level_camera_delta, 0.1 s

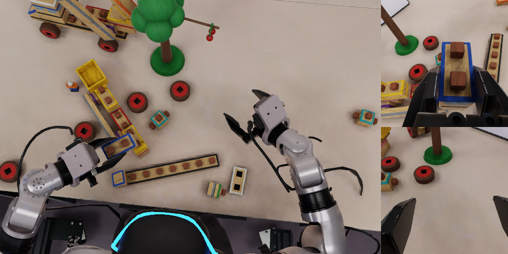R 115 808 277, -59 38 71, 77 0 64, 80. L -151 757 167, 75 43 51, 47 19 -86, 31. Camera 917, 0 96 27, 100 0 0

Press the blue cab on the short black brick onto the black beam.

R500500500500500500501 L517517478501515503469
